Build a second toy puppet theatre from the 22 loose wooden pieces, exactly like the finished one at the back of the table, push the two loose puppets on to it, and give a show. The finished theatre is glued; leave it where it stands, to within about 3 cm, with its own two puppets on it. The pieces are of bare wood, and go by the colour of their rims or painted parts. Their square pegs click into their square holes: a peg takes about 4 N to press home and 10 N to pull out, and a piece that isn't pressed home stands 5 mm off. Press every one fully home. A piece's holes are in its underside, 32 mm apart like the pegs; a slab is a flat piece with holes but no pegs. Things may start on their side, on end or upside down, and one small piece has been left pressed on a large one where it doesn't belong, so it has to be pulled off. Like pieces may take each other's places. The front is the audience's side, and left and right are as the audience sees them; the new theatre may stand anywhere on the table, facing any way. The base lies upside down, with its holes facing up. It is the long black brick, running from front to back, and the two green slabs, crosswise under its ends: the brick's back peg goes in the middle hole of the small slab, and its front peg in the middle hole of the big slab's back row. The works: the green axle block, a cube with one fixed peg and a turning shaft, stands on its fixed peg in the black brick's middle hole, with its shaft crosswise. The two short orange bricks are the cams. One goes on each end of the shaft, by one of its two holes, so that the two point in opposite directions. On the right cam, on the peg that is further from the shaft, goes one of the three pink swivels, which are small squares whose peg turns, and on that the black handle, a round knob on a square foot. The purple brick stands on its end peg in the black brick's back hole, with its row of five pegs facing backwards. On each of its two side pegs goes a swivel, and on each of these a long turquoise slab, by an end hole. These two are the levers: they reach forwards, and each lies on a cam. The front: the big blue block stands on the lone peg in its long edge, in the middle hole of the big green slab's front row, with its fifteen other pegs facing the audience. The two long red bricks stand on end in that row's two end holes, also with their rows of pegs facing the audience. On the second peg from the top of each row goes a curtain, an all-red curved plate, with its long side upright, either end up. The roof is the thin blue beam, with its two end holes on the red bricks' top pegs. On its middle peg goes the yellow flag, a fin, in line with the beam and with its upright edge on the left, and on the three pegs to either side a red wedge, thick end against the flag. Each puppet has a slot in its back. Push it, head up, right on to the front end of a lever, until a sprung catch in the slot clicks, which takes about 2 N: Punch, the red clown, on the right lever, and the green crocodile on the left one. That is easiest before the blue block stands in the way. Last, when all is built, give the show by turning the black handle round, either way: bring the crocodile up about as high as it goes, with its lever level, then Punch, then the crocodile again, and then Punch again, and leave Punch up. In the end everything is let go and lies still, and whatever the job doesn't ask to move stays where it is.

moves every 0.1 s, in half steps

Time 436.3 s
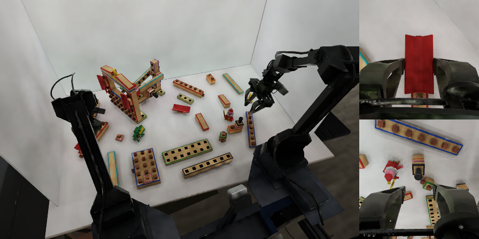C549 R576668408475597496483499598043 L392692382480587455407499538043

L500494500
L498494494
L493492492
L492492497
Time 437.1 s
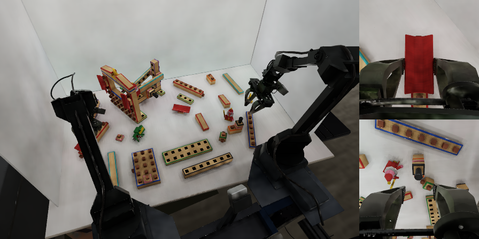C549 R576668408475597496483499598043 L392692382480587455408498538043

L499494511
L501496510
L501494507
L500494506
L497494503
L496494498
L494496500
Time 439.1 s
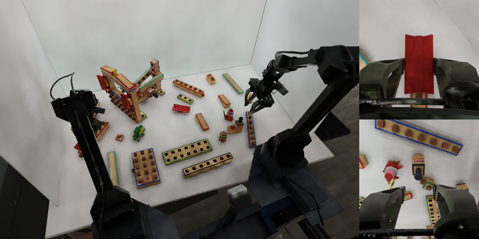C549 R576668408475597496483499598043 L392692382480588456408498538043

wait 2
L502508499
L506518500501502502490
L509524498500502500490
L511528491
L514528488495500497490
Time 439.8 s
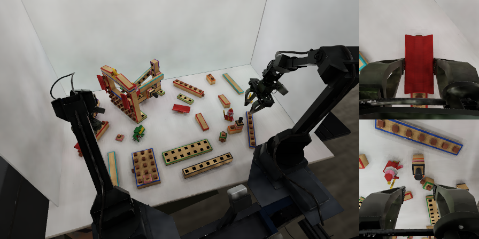C549 R576668408475597496483499598043 L391692383479588458408497539043

L515532484493500495490
L515530487495500497490
L517530486495500497490
L515530487493500495490
L514530485493500495490
L511522488495500497490
L511516491496500498490
L508512493
L505508493497500500490
L506508495
L506508495
L506508495
L506508495
L505508493
L506508495
L506506495
L506506495
L505506493
L505506493
L503506495
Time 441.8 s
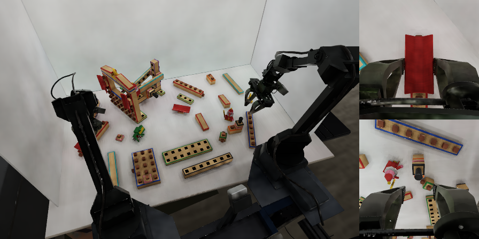C549 R576668408475597496483499598043 L391692383478588457408496539043

L503506495
L503510495500500497490
L500514494502502496490
L502518493
L503520492499500496490
L508524491
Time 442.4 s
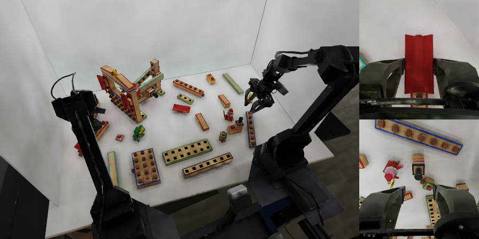C549 R576668408475597496483499598043 L391693383478588458408496539043

L511528488498498494490
L512530490493500495490
L516534491489500496490
L513532494494500500490
L510530494503500500490
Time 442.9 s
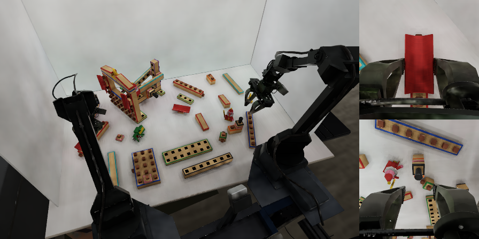C549 R576668408475597496483499598043 L391693383477587457408495540043

L506528489506498498490
L505526485508498493490
L508526482504498489490
L510522481500498484490
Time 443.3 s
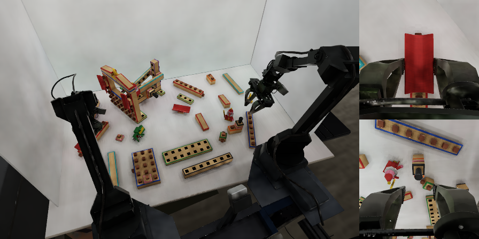C549 R576668408475597496483499598043 L391694383477589461408494540043

L511522482491498484490
L513520481487498485490
L512522487487498490490
L512524492488498495490
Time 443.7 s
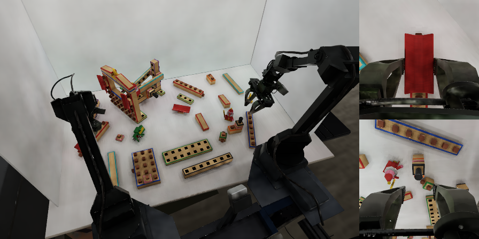C549 R576668408475597496483499598043 L391694383480589458408498540043

L513524491493498498490
L511524491500498500490
L512524490
L511522488
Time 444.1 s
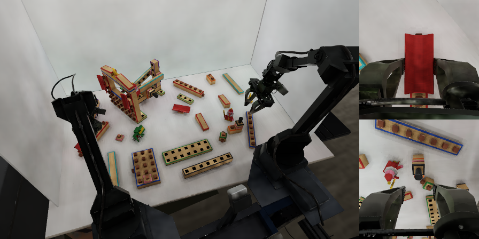C549 R576668408475597496483499598043 L391694383479588458408497540043

L506514492
L503506495499500498490
L502500499
L500496500500500500490
L500496500
L499496498
L500496500
L502496499
L500496500
L502496499
hold
L500496500
hold
L500500500
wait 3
L499500498500500500514
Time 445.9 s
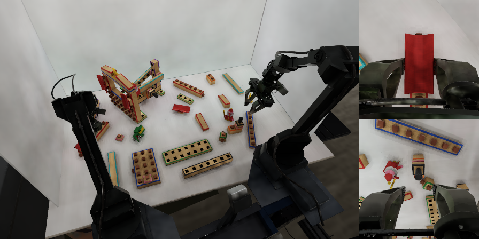C549 R576668408475597496483499598043 L391694383479588458408497540044

L500500497500500500514
L500500497500500500511
L498498504
L500496506
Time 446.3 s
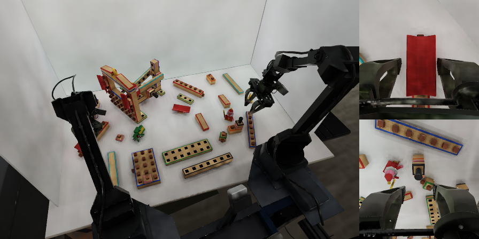C549 R576668408475597496483499598043 L392694382479588458408497540055

L498496507
L497498505
L497498505
L497498505
L498496504
L498496504
L498498504
L498496504
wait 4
R490500522503504500500 L507484505497500500500
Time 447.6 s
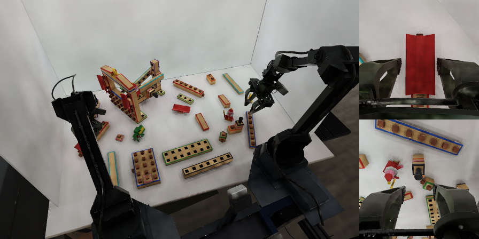C549 R576668409475597497483499599043 L392694383479588458408497539055

R477502544504508502500 L512466508496498498500
R454506582507516502507 L517446517
R438506609508524503507 L519434526496502498500
R419512633510530505505 L516418528
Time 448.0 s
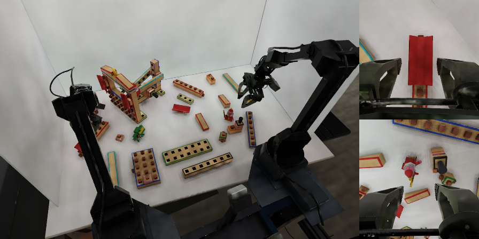C549 R568669423474596503496496600050 L393685385480587455408499538055

R408516645509534508500 L512408524500502500500
R398522646509536511500 L506420519504502502500
R393526642509538513500 L503440516
R391530636510542515500 L503468513503502500500
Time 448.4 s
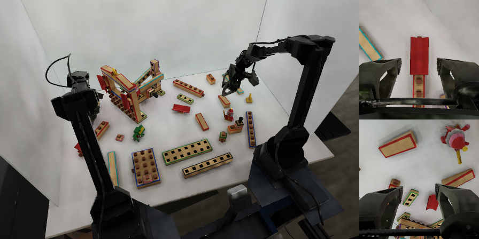C549 R551674447469594513521493598051 L394673388480588457408498538055

R388532633512544516500 L503488510
R386536625509546519500 L504496507
R383540619508546522500 L504498505
R393544603507540520500 L503498503
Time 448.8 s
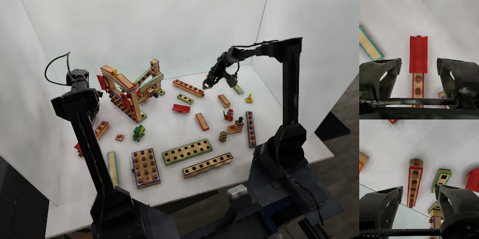C549 R532683467464590525549495587051 L394672389480588457408497538055

R404542588506534519500 L503498503
R433538560503518513500 L504500502
R459534541502506506500 L504500502
R480514523 L503500503
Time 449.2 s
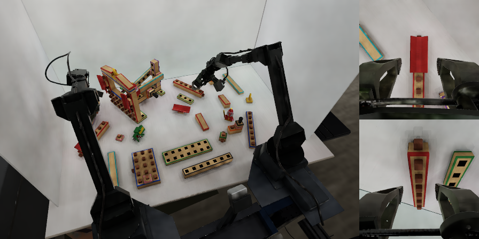C549 R522692476462588529559499581051 L394672389480588457408498539055

R489496515
R489482512505500503500
R491482511
R492482509
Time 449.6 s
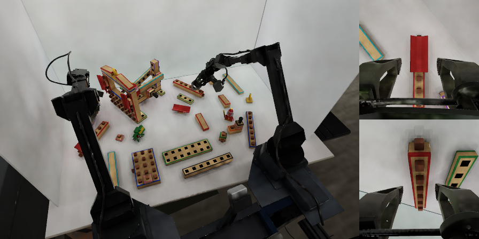C549 R521693476462588529559499580051 L394672389480588457408498539055

R494484508
R492484507
R492484507
R497486505
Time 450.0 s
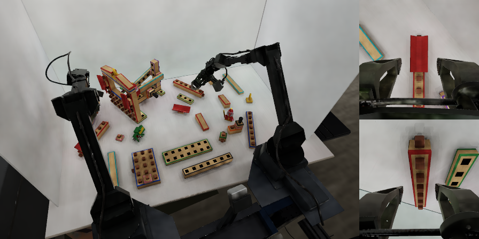C549 R521693477461587530559499581051 L394672389480588458408498539055

R497490503
R498490504
R498490504
R498490504
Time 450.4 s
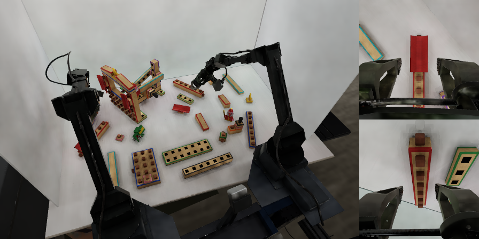C549 R520692477461587530559498581051 L394672389480588458408498539055

R500496500
hold
hold
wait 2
R493516504
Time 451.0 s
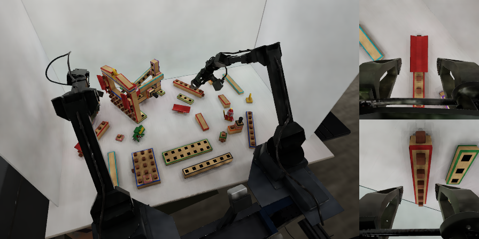C549 R520691477461587531559498581051 L394672389480588458408498539055

R484528506
R478546508
R477566507
R482568507
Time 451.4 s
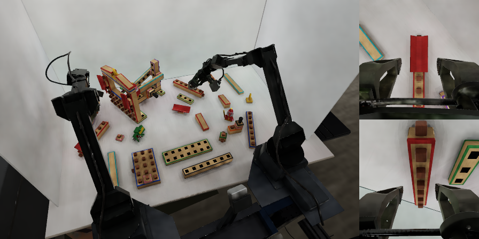C549 R516695480460586532559497581051 L394672389480588458408498539055

R485562507
R493548504
R499534498
R502526496
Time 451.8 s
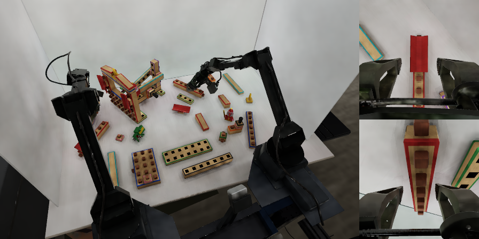C549 R515699481460586532559497581051 L394672389480588458408498539055

R503522495
R503522495
R503518495
R503510497
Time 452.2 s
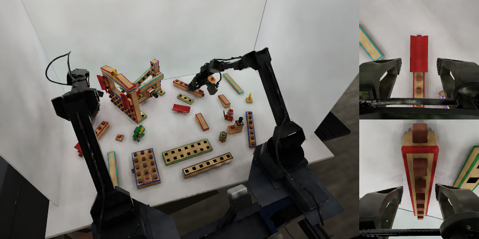C549 R515702481461587531559498581051 L394672389480588458408498539055

R502506499
hold
hold
hold
hold
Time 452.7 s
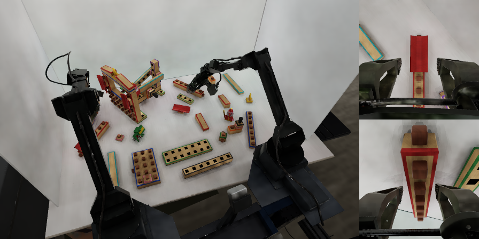C549 R515702481461587530559498581051 L394672389480588458408498539055

R500500500499500498460
R501498502502500499460
R499500498500500500463
R500500497500500500470
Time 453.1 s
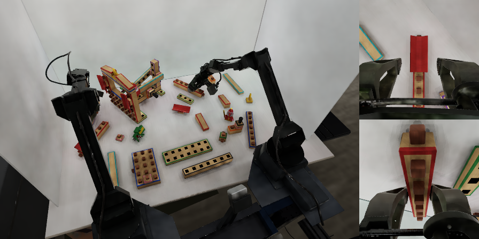C549 R515702481461587531559498580031 L394672389480588458408498539055

R500502497499500498470
R500502497499500498470
hold
hold
